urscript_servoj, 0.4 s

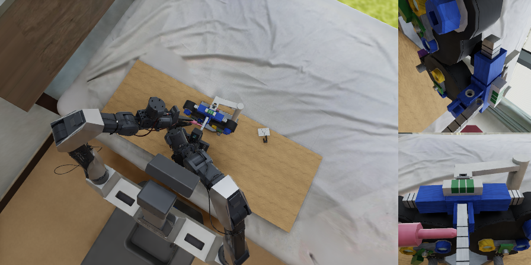R joints 65 116 -98 29 -52 41, 335 18 314, 71 5 -70, 5 -100 -2, 10. L joints -35 88 -50 -20 -11 -108, 352 74 336, 53 -69 -49, 70 4 71, 13. Camera 148 -81 1229, 20 11 -97, 49 -87 0
servoj([1.1419, 2.0276, -1.7126, 0.5148, -0.9157, 0.7211]) # right
rq_move(229) # right
servoj([-0.6051, 1.5414, -0.8797, -0.3473, -0.1896, -1.8873]) # left
rq_move(219) # left

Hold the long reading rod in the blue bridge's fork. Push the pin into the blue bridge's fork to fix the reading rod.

servoj([1.1397, 2.0333, -1.7368, 0.5508, -0.9140, 0.7250]) # right
rq_move(255) # right
rq_move(255) # left
